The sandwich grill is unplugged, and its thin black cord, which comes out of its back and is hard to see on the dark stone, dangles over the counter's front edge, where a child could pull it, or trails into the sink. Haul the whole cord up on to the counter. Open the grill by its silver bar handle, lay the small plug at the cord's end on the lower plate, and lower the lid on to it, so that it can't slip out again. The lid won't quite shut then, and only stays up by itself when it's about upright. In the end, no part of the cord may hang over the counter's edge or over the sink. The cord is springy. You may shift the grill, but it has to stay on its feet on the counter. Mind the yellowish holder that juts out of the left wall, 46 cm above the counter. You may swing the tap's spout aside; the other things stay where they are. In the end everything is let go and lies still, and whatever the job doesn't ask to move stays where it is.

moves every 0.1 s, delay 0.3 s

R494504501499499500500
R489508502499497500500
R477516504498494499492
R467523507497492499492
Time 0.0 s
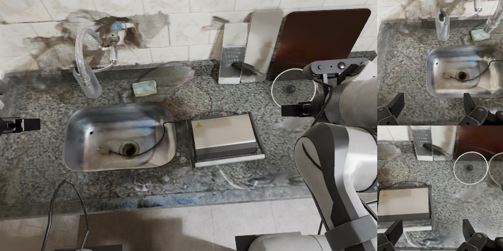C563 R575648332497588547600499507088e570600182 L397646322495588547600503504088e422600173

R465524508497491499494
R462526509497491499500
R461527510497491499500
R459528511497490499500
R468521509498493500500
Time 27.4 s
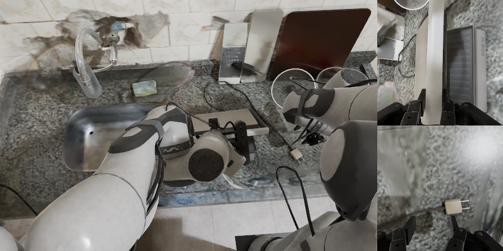C563 R606721346501600499534499406055e570576267 L526697338519583553513551415026e450580237

R496502497501455501500 L494481538488502501500
R496502497500456501500 L496485538488502502500
R496502497500455501500 L497489541488502502500
R496502497500455501500 L498492545488502502500
R497501497500456500500 L500496546489502502500
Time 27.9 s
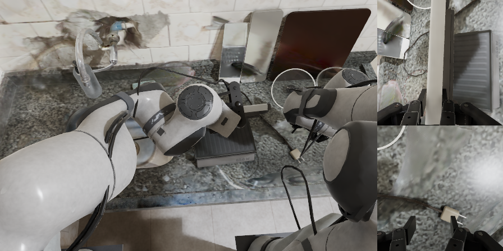C563 R606721346500600499579499439055e571576267 L523686353521589541515538409026e442578248

R497501497500455500500 L502501548489502502500
R497501498500455500500 L504505546489503501500
R497501498500458501500 L505508542490503501500
R497501498500470501500 L507509531492503501500
R498501498501475501500 L508510526493503501500
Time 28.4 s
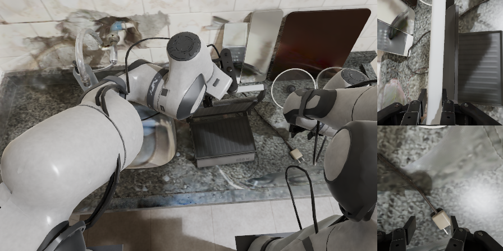C563 R606722346501600499600499491055e571576267 L519682369522594528516525404026e447581254

R497500498501478501500 L510510520493503501500
R497500499501480501500 L510508517494503500500
R496500499500483501500 L509507516494503500500
R496501499500486500500 L509506513495503499500
R496501499500489500500 L509505510495503499500
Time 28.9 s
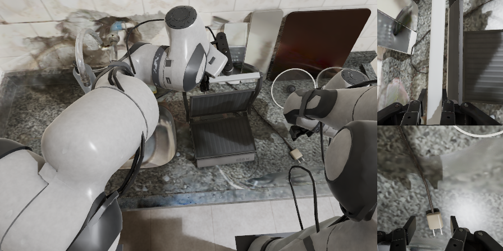C563 R606722346500600499596500528055e572576267 L517683380521596520516517403026e454588262

R497501498500492500500 L509505508495503499500
R498501498500495500500 L509505507495503499500
R498501498 L509505507495503499500
R498501498 L509505505496503499500
R498501498 L509504502497504499500
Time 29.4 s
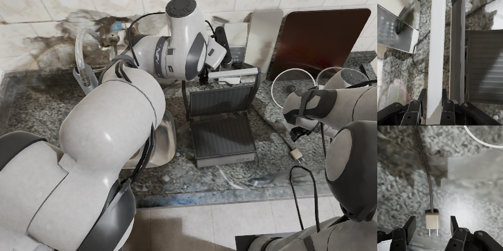C563 R605722346500600499591500542055e572576267 L516685385521596517516514402026e457592267

R498501498 L509503499497504498500
R498501498 L509502497497504498500
R498500498 L509501496497503498500
L509501496497503498500
L508501496497503499500
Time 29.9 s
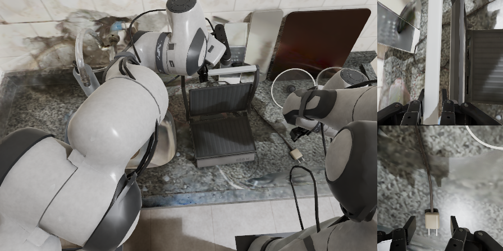C563 R605722346500600499590500544055e572576267 L516686388521597516516513402026e458594269

L506502497
L504502498
L502502499
hold
hold
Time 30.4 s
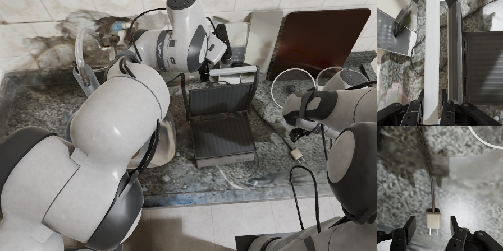C563 R605722345500600499590500544055e572575266 L518686387523597513513510401026e459595270

L498499500
L498499500
L498499500
L498499500
L498499500
L498499500
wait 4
R500507500500500500486
R499513500500500500486
R497527499500499500478
R496538498500497500487
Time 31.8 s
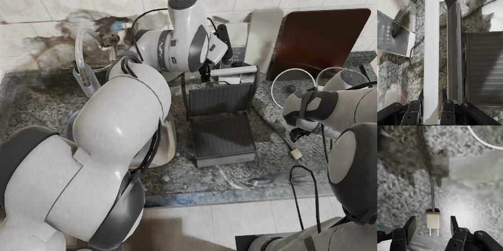C563 R605722345500600500590500544054e572576267 L519686387522597512513509401026e459596270

R499536498499496500489
R502537498498496499500
R503533500499496499500
R503529502500497499500
R503522504
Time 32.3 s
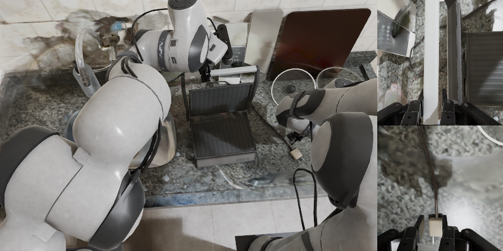C563 R603729344499600500590501544030e568578273 L519686387523597512513509401026e459596270

R503519505
R503516506
R503515506
R504515506
R503513505
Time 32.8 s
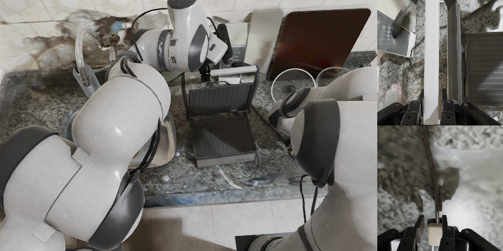C563 R602737343500600500589500545030e565581281 L519686387523597512513509401026e459596270

R503514505
R503514505
R502512505500498501470
R503509505500498501470
R502507506500498501473
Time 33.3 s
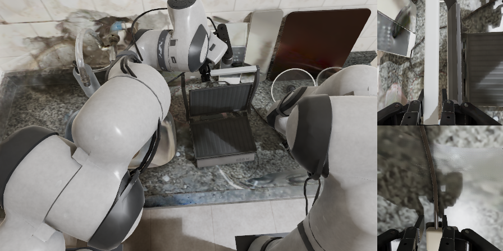C563 R603741343501600500589500545030e565583285 L519686387523597512513509401026e459596270

R502505506500498501482
R501505505500499501491
R501505505
R501505504
R500504504
